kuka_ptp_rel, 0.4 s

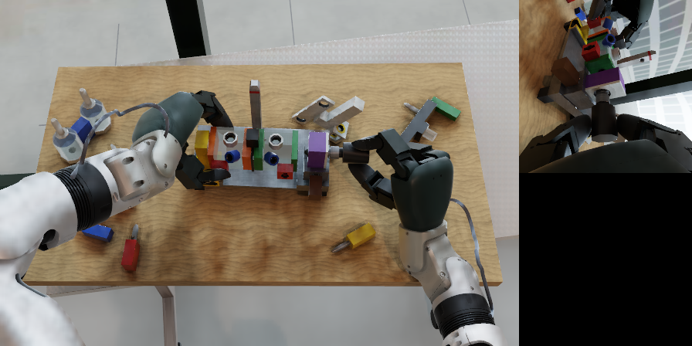R joints -22 -22 15 32 -43 -30 -56, 359 -97 166, 58 79 -19, 34 -3 94, 25, tips -26 61 123, -24 92 120, -53 37 50. L joints -93 52 -109 5 -72 19 31, 365 67 166, -3 -72 -70, 100 -4 1, 53, tips 22 49 121, 24 111 119, 49 35 46. Camera 1 3 803, 46 3 -89, 1 -100 -3

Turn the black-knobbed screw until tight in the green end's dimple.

R: PTP_REL {A1 2.95, A2 0.02, A3 -4.07, A4 -31.02, A5 14.09, A6 39.95, A7 45.11}
R: GRIP(15.3)
L: GRIP(8.2)
